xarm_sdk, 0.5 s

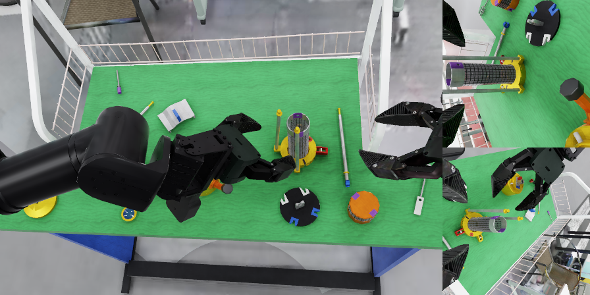R 454 -300 229, 35 70 -62, 90 -44 0, 60. L 481 -154 146, 50 -50 -71, 72 70 1, 79. Camera 160 -200 874, 38 19 -91, 10 -98 -16
right.set_servo_cartesian([454.2, -300.1, 228.8, 179.6, -51.8, 64.0])
right.set_gripper_position(540)
left.set_servo_cartesian([480.6, -154.1, 146.3, 179.1, 45.0, 133.4])
left.set_gripper_position(718)

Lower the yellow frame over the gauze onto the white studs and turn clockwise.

right.set_servo_cartesian([454.2, -300.2, 229.0, 179.6, -51.8, 64.0])
right.set_gripper_position(534)
left.set_servo_cartesian([492.1, -164.2, 131.0, 179.6, 45.1, 133.9])
left.set_gripper_position(650)
